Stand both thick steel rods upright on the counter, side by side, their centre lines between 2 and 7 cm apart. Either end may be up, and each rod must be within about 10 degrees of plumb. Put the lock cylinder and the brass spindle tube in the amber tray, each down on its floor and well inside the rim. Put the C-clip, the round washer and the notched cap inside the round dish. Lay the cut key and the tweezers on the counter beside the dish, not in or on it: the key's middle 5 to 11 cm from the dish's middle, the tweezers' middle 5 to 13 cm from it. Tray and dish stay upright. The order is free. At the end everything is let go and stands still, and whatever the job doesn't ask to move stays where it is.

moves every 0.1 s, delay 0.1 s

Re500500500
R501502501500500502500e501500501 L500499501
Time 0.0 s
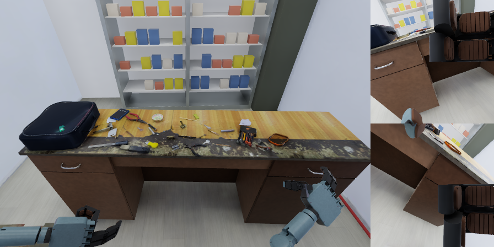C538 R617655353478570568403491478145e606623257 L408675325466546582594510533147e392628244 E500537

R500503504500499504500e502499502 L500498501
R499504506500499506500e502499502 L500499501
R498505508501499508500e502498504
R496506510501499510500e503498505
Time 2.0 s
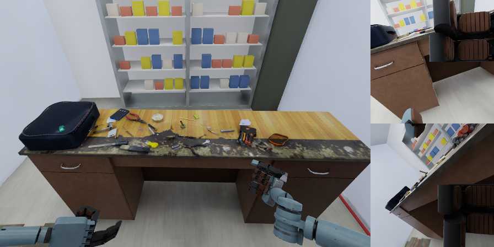C538 R572660377424472559508406467144e618613273 L408675325466546582594510533147e392628244 E500537

R461481499495500534500e510490510
R463478497494500533500e509489509
R463476495492501534500e510489509
R466474492490502534500e510488509
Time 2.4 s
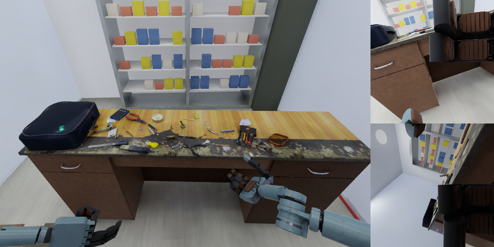C538 R554651375448444564556420476144e622608277 L408675325466546582594510533147e392628244 E500537

R469473490489502533500e510488508
R472472490487502533500e510488508
R475472489486503533500e510487508
R479473488484504532500e510487507
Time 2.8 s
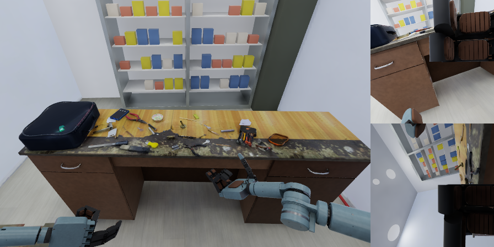C538 R541639370482440578588455486144e626603280 L408675325466546582594510533147e392628244 E500537

R482475487483503531500e509487506
R485474487482504531500e510487506
R489476487480505529500e509487506
R491478488479505528500e509487505
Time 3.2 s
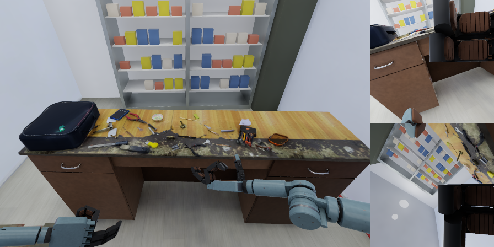C538 R534629363511464593599496487144e631598283 L408675325466546582594510533147e392628244 E500537

R493480488478506527500e508487505
R497483488477507526500e509487504
R499484489480506523500e509487503
R501488490477507523500e508488503
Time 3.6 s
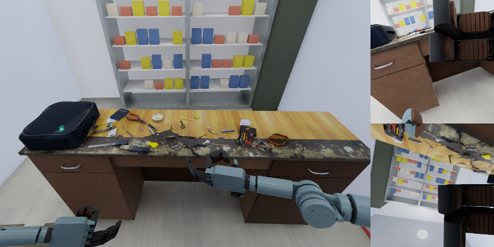C538 R532621358526506596592528473144e634592285 L408675325466546582594510533147e392628244 E500537

R503490490477507523500e508488502
R505492491478508521500e508489502
R506494491479508519500e507489502
R507497490478508518500e507489501
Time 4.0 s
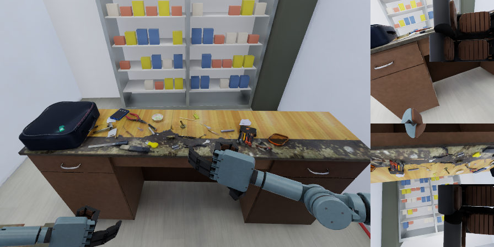C538 R533618353528548583575543450144e638587286 L408675325466546582594510533147e392628244 E500537

R508499491479509516500e507490501
R509500492480509515500e506490501
R510501492481509514500e506491500
R510503492482509513500e506491500
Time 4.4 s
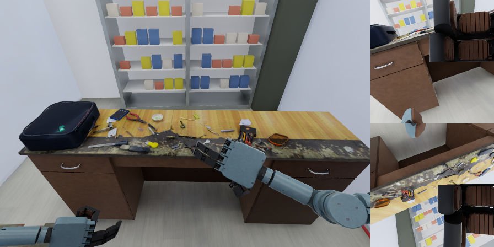C538 R537619349523577559557538428144e640583286 L408675325466546582594510533147e392628244 E500537

R510504491483509512500e505492500
R511504492485508510500e505493499
R510504492485508509500e505493499
R510505493487508508500e504494500
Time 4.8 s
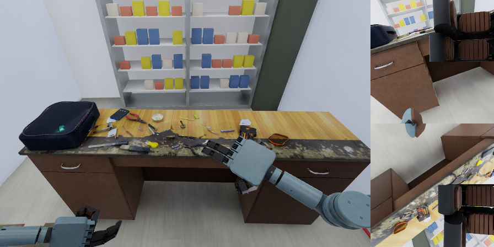C538 R541621345515593534541526413144e642580286 L408675325466546582594510533147e392628244 E500537

R508505493488507507500e503495499
R508505494490506505500e503495499
R507503495491505505500e503495499
R507503495493505504500e503496499
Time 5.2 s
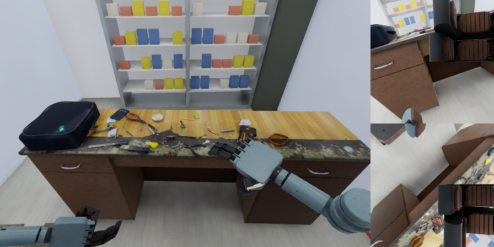C538 R545624342509598517531514406144e644578286 L408675325466546582594510533147e392628244 E500537

R505502496495504503500e502498500
R503502498496503502500e501498500
R502500500498502501500e501499500
Re501500499
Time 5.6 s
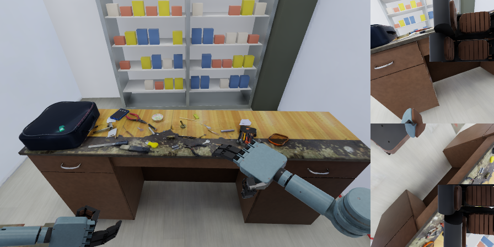C538 R546625340507599511526509404144e644577286 L408675325466546582594510533147e392628244 E500537

hold
hold
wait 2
L501498502501501501500e499500501
L504494507503503502500e498499503
